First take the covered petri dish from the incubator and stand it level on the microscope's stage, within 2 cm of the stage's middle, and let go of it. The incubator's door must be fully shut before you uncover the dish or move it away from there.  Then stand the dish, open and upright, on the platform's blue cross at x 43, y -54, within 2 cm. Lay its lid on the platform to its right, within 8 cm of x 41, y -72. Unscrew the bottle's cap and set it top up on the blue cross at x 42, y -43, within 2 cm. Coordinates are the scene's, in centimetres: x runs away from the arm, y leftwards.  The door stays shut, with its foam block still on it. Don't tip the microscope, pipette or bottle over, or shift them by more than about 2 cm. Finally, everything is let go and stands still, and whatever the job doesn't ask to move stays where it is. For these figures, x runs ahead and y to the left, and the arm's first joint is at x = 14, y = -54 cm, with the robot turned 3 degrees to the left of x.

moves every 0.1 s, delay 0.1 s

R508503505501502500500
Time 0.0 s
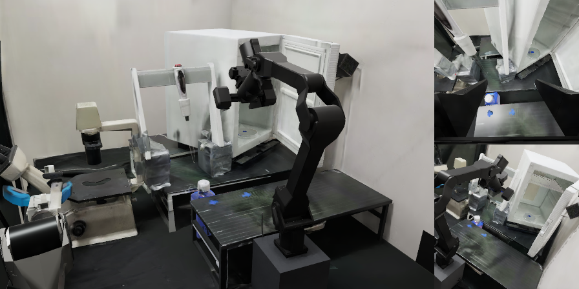C521 R514577525471567569593503536087

R517505510503503500500
R530509519506505501500
R539512525507507501500
R545517530508508501500
R548518533509509502500
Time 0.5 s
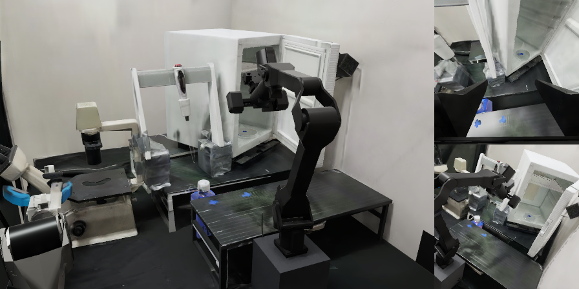C521 R527582534477561576596502528086

R545523537509507502500
R540526540509504502500
R528532544508499501500
R520536546508497501500
R510538547507495501500
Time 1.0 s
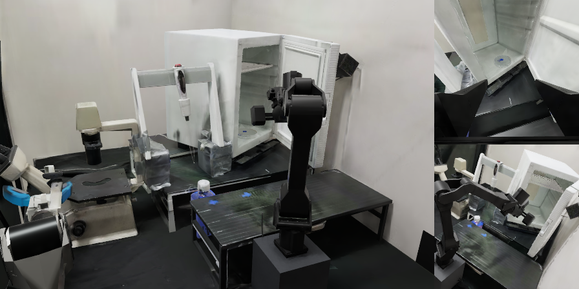C521 R546596554480548585598503521086

R505537547506494501500
R496529545505495501500
R490523543504496501500
R489516534502496501500
R492512525502497501500
